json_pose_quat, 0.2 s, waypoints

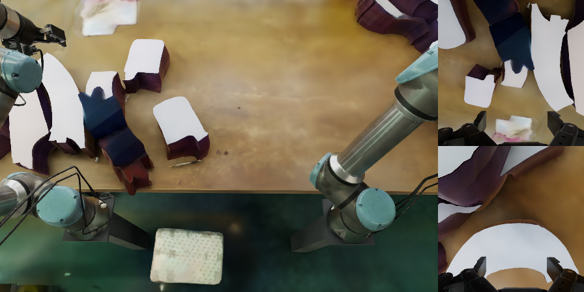R 507 -838 151, 0 -1 -100, -72 69 -1, 87. L 427 497 432, 43 -1 -90, -17 98 -10, 88. Camera -194 -20 1095, 41 2 -91, 1 -100 -1
{"right": {"position": [0.507, -0.838, 0.151], "rotation": [0.001, 0.392, -0.920, 0.004], "gripper": 0.087}, "left": {"position": [0.427, 0.497, 0.432], "rotation": [0.221, -0.096, 0.970, -0.029], "gripper": 0.088}}

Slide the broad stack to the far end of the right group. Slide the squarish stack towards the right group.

{"left": {"position": [0.506, 0.450, 0.388], "rotation": [0.161, -0.254, 0.952, -0.052]}}
